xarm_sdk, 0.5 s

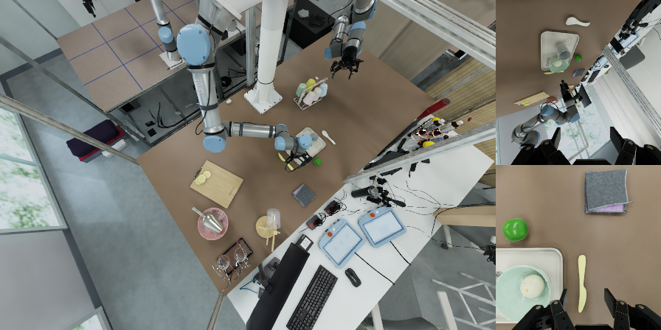R 602 -280 119, 0 0 -100, -2 -100 0, 67. L 446 178 442, 48 -80 -35, 85 34 40, 88. Camera 701 -768 1222, -23 19 -95, 64 77 0
right.set_servo_cartesian([601.8, -280.3, 119.5, 179.9, 0.0, -0.9])
right.set_gripper_position(648)
left.set_servo_cartesian([445.6, 177.6, 441.8, 130.9, 58.2, 67.5])
left.set_gripper_position(850)

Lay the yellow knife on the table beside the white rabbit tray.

right.set_servo_cartesian([571.1, -290.2, 176.9, 179.9, 0.0, -0.9])
right.set_gripper_position(849)
left.set_servo_cartesian([445.7, 177.7, 441.8, 131.0, 58.2, 67.5])
